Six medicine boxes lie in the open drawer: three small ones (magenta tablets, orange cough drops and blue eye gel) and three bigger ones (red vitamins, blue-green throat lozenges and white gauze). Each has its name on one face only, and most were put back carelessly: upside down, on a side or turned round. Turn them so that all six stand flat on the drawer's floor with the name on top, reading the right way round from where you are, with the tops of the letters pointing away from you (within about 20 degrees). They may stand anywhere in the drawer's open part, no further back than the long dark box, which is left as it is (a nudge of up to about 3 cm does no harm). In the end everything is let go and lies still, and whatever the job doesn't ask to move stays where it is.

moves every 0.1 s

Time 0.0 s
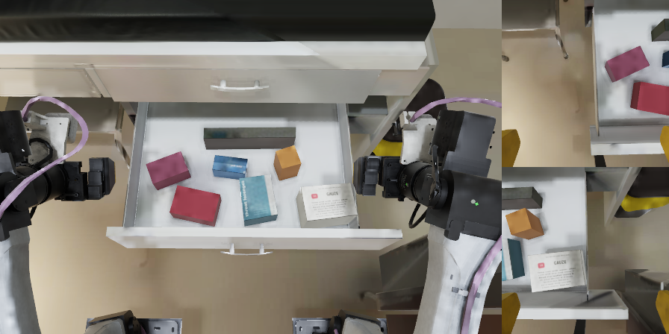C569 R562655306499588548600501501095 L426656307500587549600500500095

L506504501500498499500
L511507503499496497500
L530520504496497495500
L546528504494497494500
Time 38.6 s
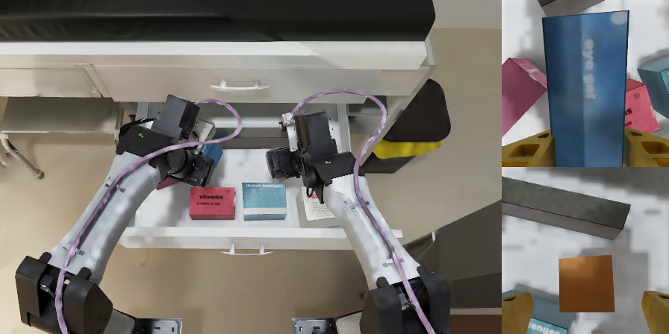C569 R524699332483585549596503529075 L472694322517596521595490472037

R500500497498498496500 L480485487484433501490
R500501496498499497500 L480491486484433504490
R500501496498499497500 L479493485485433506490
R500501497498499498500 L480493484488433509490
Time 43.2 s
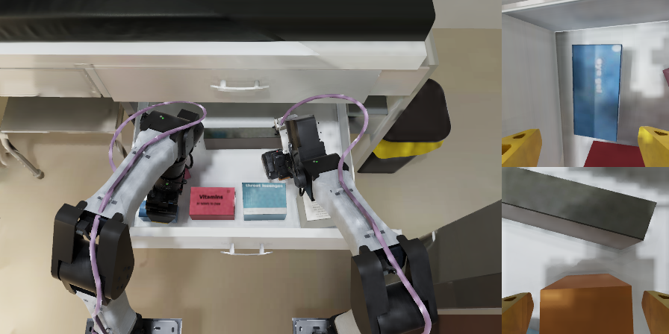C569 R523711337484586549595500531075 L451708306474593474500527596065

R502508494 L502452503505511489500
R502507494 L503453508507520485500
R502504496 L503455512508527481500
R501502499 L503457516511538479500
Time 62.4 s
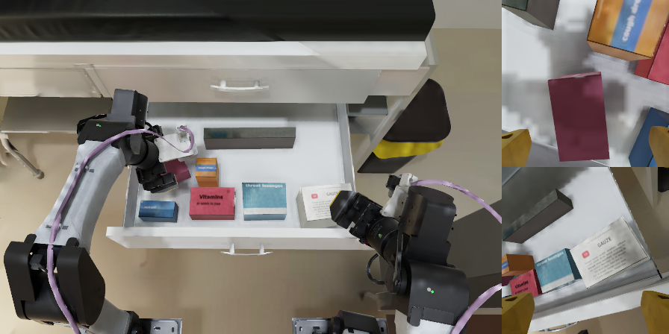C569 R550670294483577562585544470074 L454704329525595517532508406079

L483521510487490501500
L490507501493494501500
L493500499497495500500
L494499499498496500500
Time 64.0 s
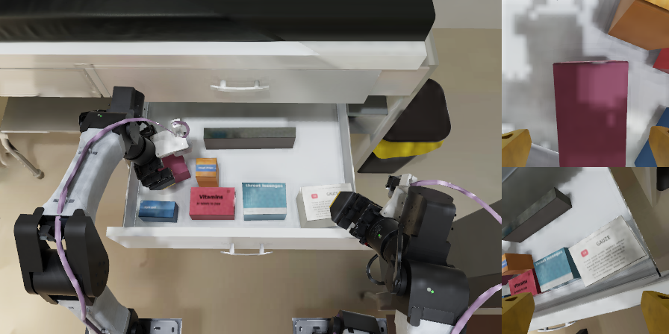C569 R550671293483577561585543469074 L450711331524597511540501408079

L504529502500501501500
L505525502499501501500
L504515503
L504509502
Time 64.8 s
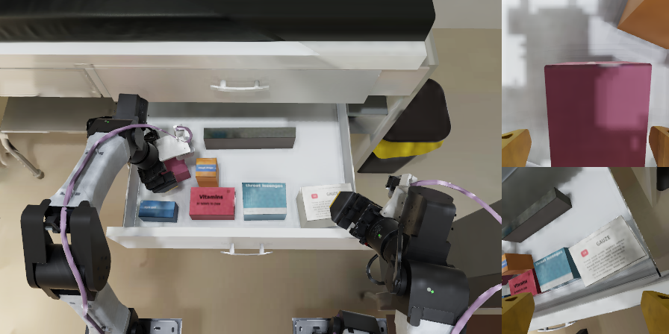C569 R550671293483577561585543469074 L450718332523597511541501409079

L504505498
L502504499
L501502499
hold
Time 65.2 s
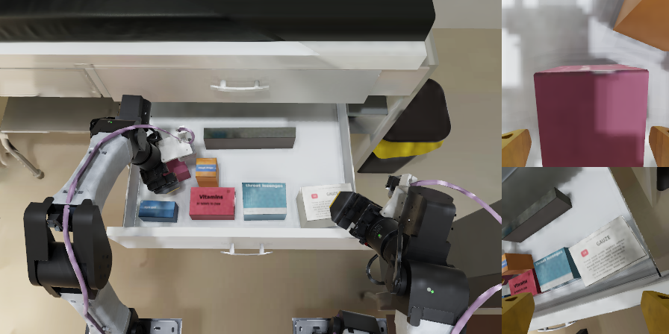C569 R550671293483577561585543469074 L451719331523597510540500408079

hold
hold
L500500500500500500460
L500500500500500500460
L500499500500500500460
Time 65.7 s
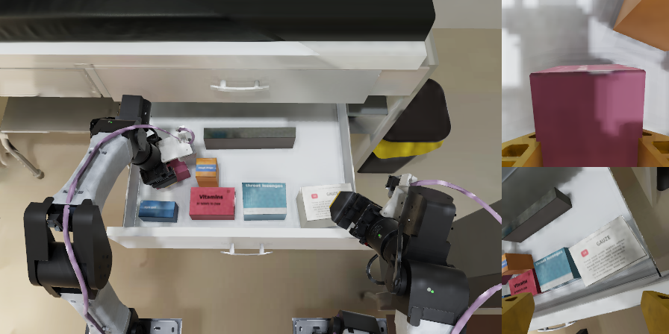C569 R550671293483577561585543469074 L451719331523597510540500408048

L500499500500500500460
R500499501 L500500499499500500460
R500499502501500501500 L500500497499500500460
R493499506502498503500 L500494496
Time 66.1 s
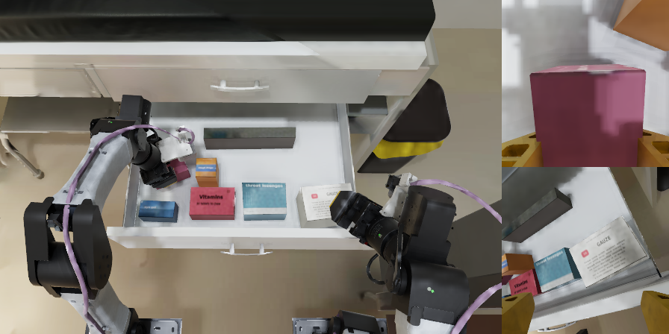C569 R550670294483577562585544470074 L451719331523597510540500408048

R487500509502496506500 L500489495498500500490
R470503517501491511500 L500477494
R456507523500486515500 L500466493497500499490
R439514529496481520500 L501449496501500497490
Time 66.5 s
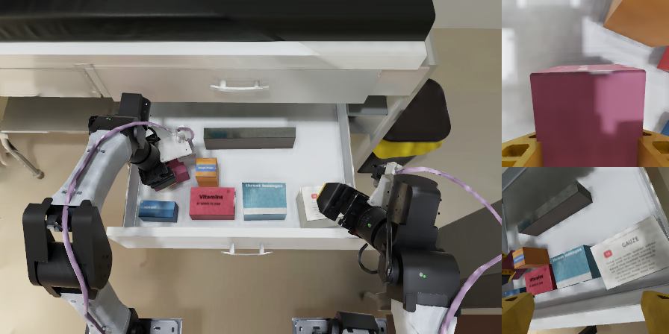C569 R541670299470575559584550479074 L451716330522597506540497408048

R431519531493480522500 L502436499504500495490
R434521528491482521500 L505424499509501491490
R440520524491485519500 L509415498513502487490
R457512516494490515500 L516421496514505484490
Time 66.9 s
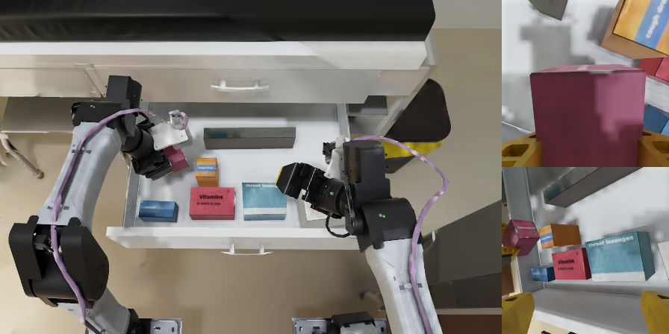C569 R521678308448574542577562487074 L453698331528595513539501408048

R469507510496493512500 L522430494514507482490
R483502505498496508500 L537445490514513477490
R491500501499498505500 L549454487515518473490
R495499499499498504500 L566464481514524469490
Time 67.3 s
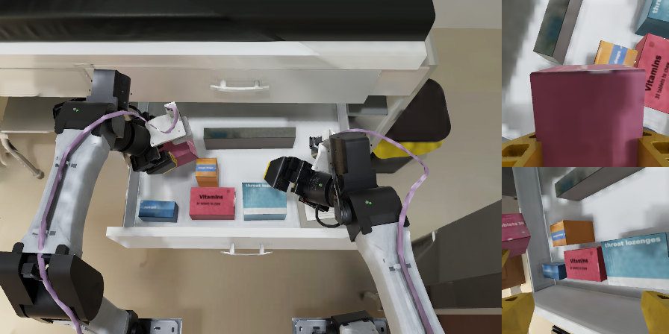C569 R516679310442572539574566488074 L461686329546587519531504405047

R496500498499498503500 L579473475514529465490
R496500497499498503500 L583485474510531464490
R496501498499498503500 L579493477507531464490
R497501498 L571499483504528467490
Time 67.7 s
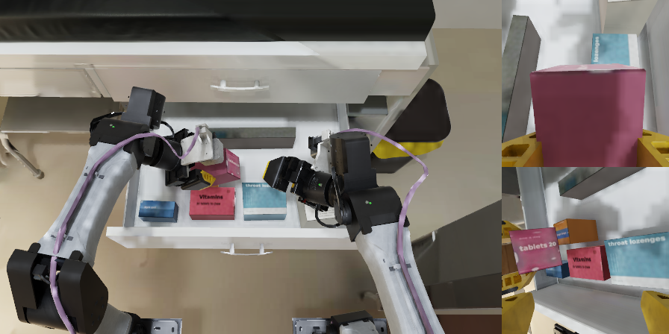C569 R515679310440570539573568489074 L485687320572570504504501400047

R498502498 L567509485500526469490
R500503498 L551510488499520476490
R501503499 L537503491500514480490
R501503499 L521490497503508485490
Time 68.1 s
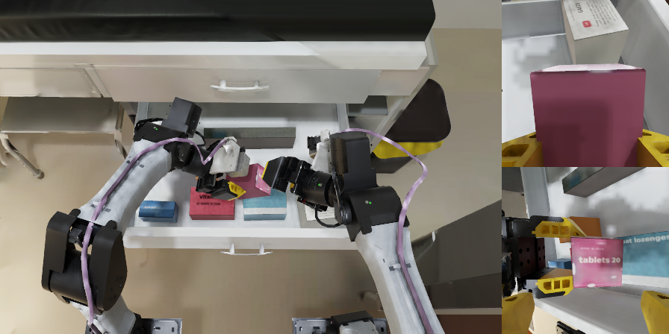C569 R515679310439569538572569490074 L500695316581556486486497401047

R502504499 L512483500504505487490
R501504499 L507484501503503490490
R501503499 L505486500502503492490
L504488500502502493490
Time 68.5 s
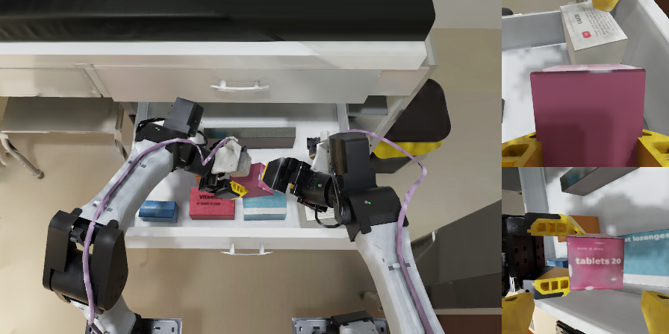C569 R515679310439570537572569489074 L501694316583554486484499401047

L504488500502502493490
L504489500502502494490
L503491501501501495490
L501493501501501497490
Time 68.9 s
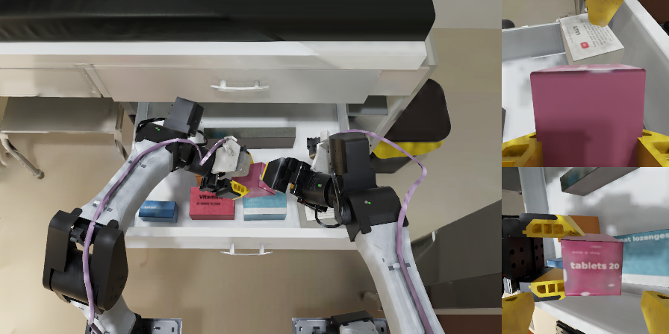C569 R515679310439570537572569489074 L502692315586549485482500402047

L500495502
L500497502
L499498502
hold
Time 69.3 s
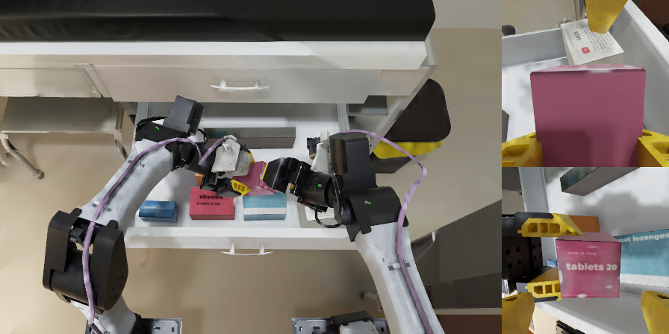C569 R515679310439570537572569489074 L502691316586548485481502402047

hold
hold
L499502500
L499502500
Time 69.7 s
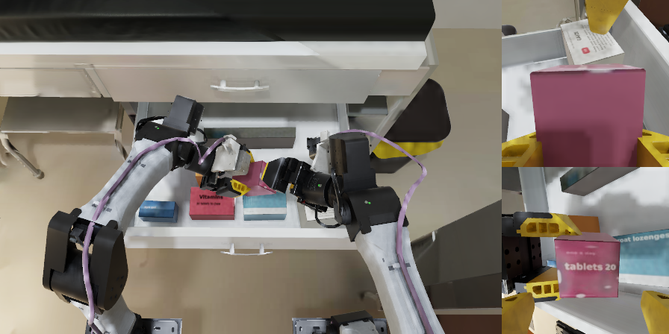C569 R515679310439570537572569489074 L502691316586548485481502402047

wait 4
R498504504
R495507508501500501500
R490513512
R485517515
R480519515501500501500
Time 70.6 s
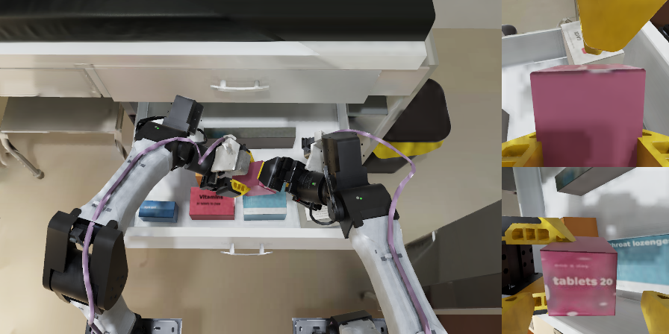C569 R512685312439570536572569489074 L502691316586548485482502402047

R479519515501500501500
R482516513
R486512511501501501500
R491505509
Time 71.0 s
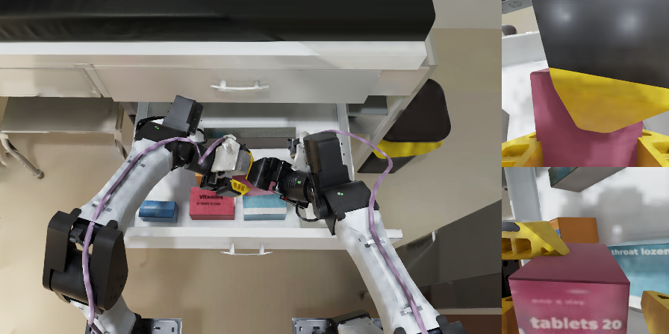C569 R507691314438571534572569489074 L502691316586548485482502402047

R495500507
R496499505
R497499503
R497499502
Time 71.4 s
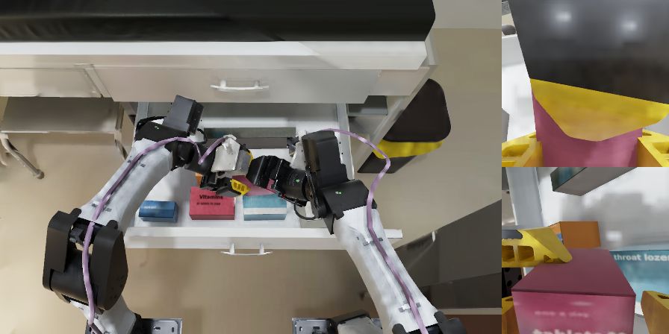C569 R507691315438570536571569489074 L502691316586548485482502402047

R497500502
R498500501
hold
hold
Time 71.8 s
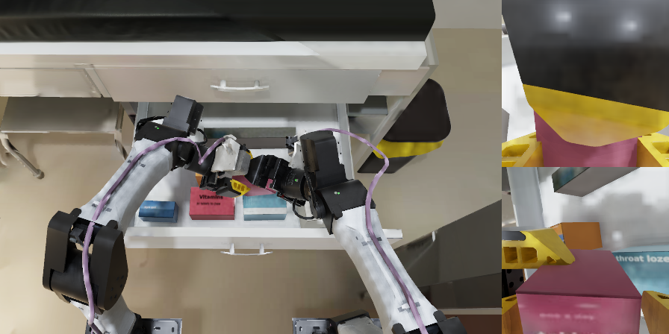C569 R506691315438570536571569489074 L502691316586549485482502402047

hold
R500500500500500500460
R500500500500500500460
R500500500500500500460
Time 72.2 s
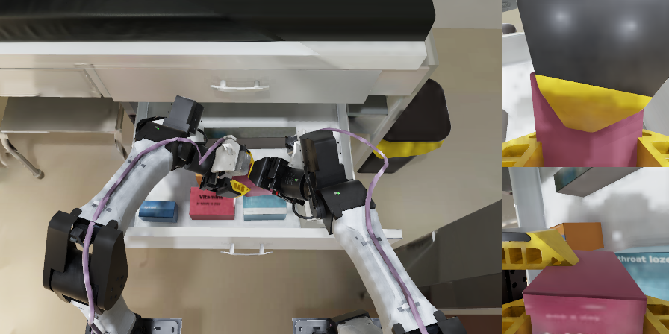C569 R506690316437569536571570489048 L502691316586549485482502402047

R500501499499500500460
R500501499499500500460
R501501499499500500460
L500499500500500500534
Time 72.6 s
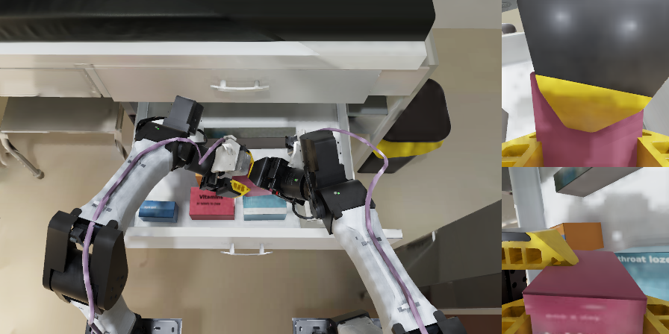C569 R506690316438569536571570489048 L502691316586549485482502402049

L500499500500500500534
L499500499500500500529
L499500497
R501499500501500499490 L494498497499501501500
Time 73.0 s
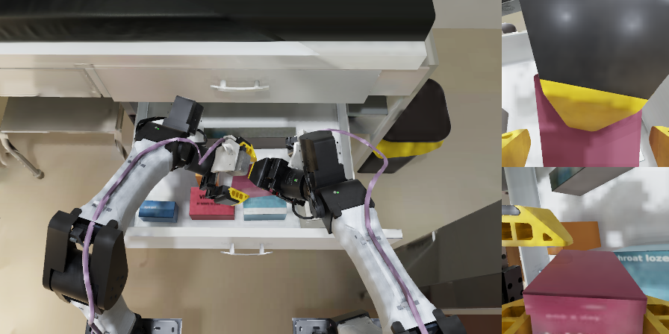C569 R506691315438570535572569488048 L502692316586549485482501402080

R502500500 L490495496
R510499502503500493490 L481489499498500502500
R517498505506500488490 L476484503498499502500
R530490512510500479490 L470480505497496503500
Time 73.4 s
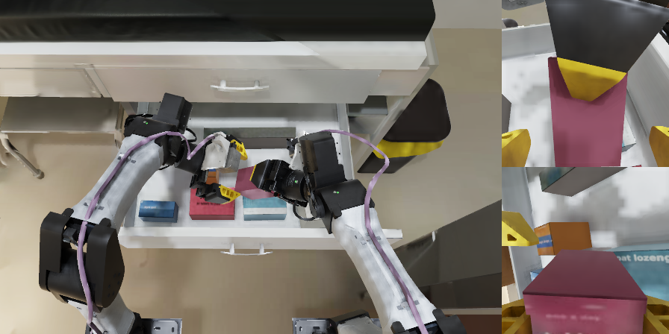C569 R509693315443574536576564488048 L496689317586549486484500401080

R539479520514499472490 L467483503494494505500
R546474527513498468490 L462486500489489509500
R551478529509498466490 L459486500486485513500
R551491526500497466490 L453487500483477517500
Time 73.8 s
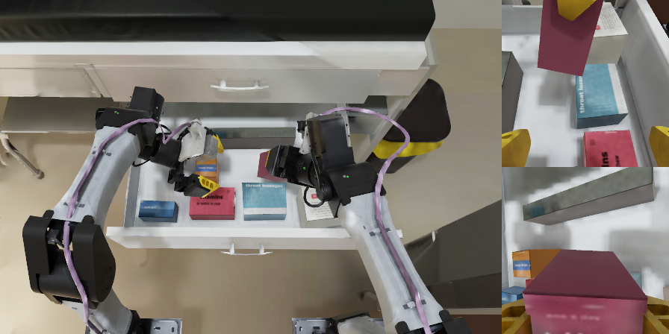C569 R520686324464582544591542496048 L484687320584554492498489401080

R550500523495497467490 L449486500480470520500
R542508518492496471490 L446486498480463523500
R534513514491495475490 L445490497480457524500
R525521509490495479490 L448495493484456521500
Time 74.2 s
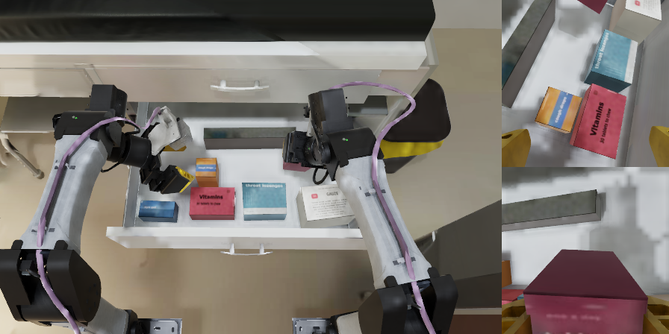C569 R530690331486592537599516497048 L467684321571570509536475410080

R519526509491495483490 L450499492487456519500
R514533506493496487490 L462499495492464514500
R510536505495496490490 L472497499497473510500
R507534503497497493490 L484498501499483507500
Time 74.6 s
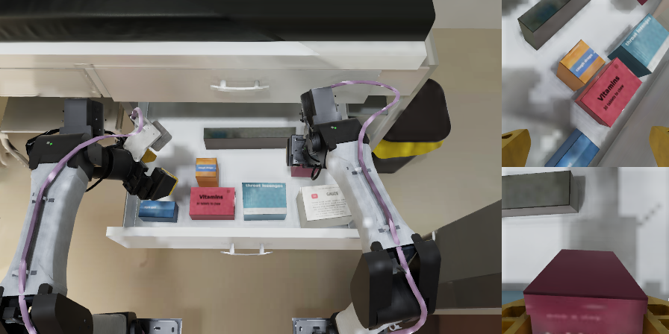C569 R533700332495596528600505500048 L457684318557579522564473428080

R506533502498498495490 L490498501500490504500
R505526502500499496490 L494497502501495503500
R504519503501500497490 L496496501502497503500
R503509504 L496495500502498502500
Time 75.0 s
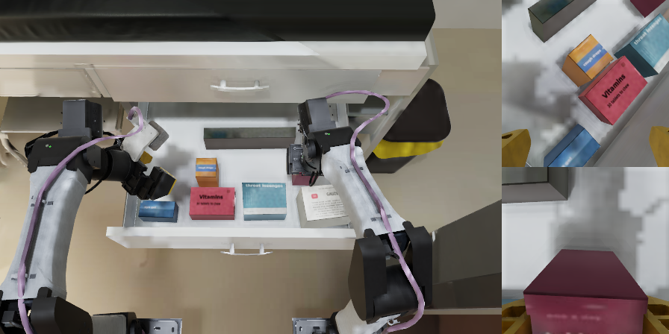C569 R534711331498597524600502501048 L456685318554581524570473434080

R502504505 L497495500502498502500
R502501504 L498495500502499502500
R502501502 L498495500
R503502501 L499497500
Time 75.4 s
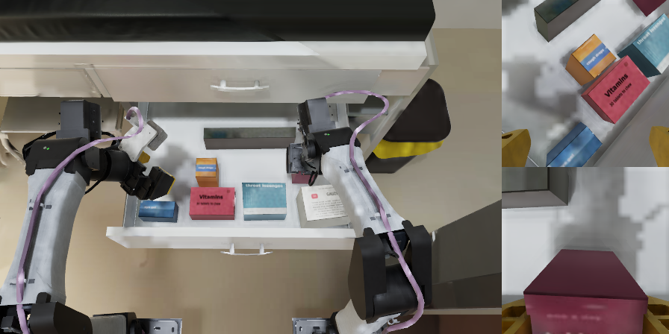C569 R534711332498597526600502501048 L455684318552581526571475435080

R503502501
R502502500
R502502500
hold
